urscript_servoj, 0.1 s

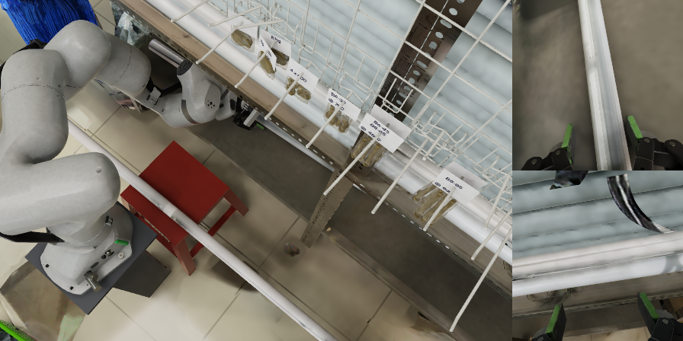R joints -7 -70 -43 -172 -12 157 -32, 348 -547 682, 83 0 -55, -1 -100 -2, 88. L joints 55 96 -39 -100 23 178 126, 578 290 38, 33 -58 -74, -92 -3 -39, 65. Camera 58 -85 1443, 24 20 -95, 63 -78 0
servoj([-0.1254, -1.2265, -0.7423, -2.9985, -0.2074, 2.7336, -0.5500]) # right
rq_move(0) # right
servoj([0.9554, 1.6735, -0.6839, -1.7488, 0.4084, 3.1041, 2.1979]) # left
rq_move(65) # left

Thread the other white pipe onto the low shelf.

servoj([0.9685, 1.6587, -0.6829, -1.7687, 0.4116, 3.1036, 2.1955]) # left
rq_move(51) # left
